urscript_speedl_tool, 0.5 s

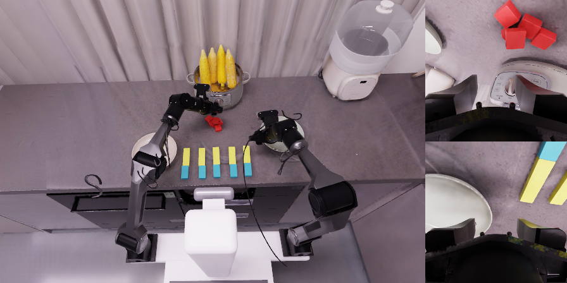R 194 808 553, -7 89 45, -99 0 -16, 60. L -12 795 702, 56 71 43, -81 34 48, 50. Camera 913, -2 83 56, 100 3 0

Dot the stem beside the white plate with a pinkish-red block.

speedl(in_tool([0.001, 0.001, -0.001, 0.00, 0.01, 0.00]), a=5) # right
rq_move(76) # right
speedl(in_tool([0.076, 0.043, 0.090, 0.00, 0.16, -0.05]), a=5) # left
rq_move(108) # left
